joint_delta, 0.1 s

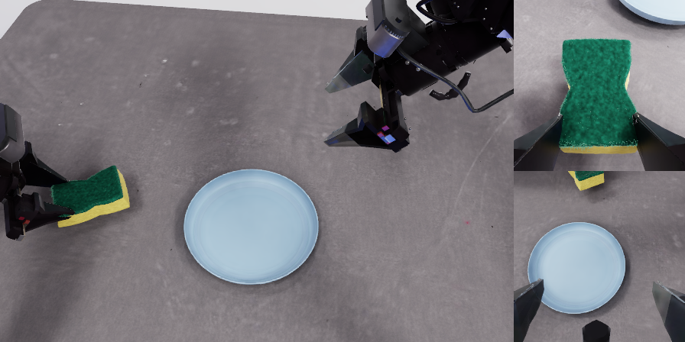R joints 20 117 120 -76 -41 -66, 379 -53 213, -4 70 -71, 100 4 -1, 91. L joints 23 93 55 -46 43 80, 307 310 62, 33 -60 -73, -86 -51 3, 55. Camera -29 -14 599, 62 9 -78, 14 -99 0

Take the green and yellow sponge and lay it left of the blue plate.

R498495489511513504501 L512520480531508514460
